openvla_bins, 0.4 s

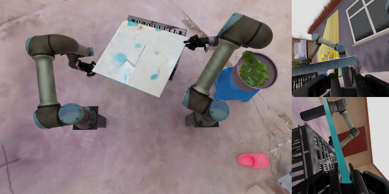R 304 -416 1217, -100 7 0, -4 -54 -84, 26. L -384 -209 1259, 86 29 -43, -34 94 -6, 29. Camera 1465, 0 -25 -97

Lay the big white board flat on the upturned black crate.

134 113 132 129 126 128 0 134 115 129 129 127 127 84
